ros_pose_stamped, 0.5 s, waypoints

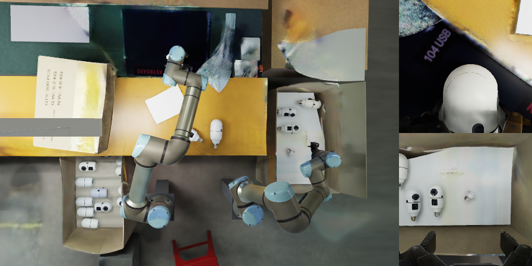R 307 -627 600, 0 1 -100, -100 1 0, 87. L 833 157 583, 0 0 -100, -56 83 0, 69. Camera 520 190 2660, -4 -8 -100, 0 -100 8
right_pose: {position: {x: 0.3073, y: -0.6267, z: 0.5999}, orientation: {x: -0.705, y: 0.709, z: 0.003, w: 0.002}}
right_gripper: {position: 0.0872}
left_pose: {position: {x: 0.8333, y: 0.1570, z: 0.5827}, orientation: {x: -0.294, y: 0.956, z: 0.002, w: 0.000}}
left_gripper: {position: 0.0689}

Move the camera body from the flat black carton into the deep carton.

right_pose: {position: {x: 0.3072, y: -0.6269, z: 0.5998}, orientation: {x: -0.705, y: 0.709, z: 0.002, w: 0.001}}
right_gripper: {position: 0.0876}
left_pose: {position: {x: 0.8002, y: 0.1756, z: 0.6449}, orientation: {x: -0.254, y: 0.967, z: -0.020, w: -0.009}}
left_gripper: {position: 0.0283}
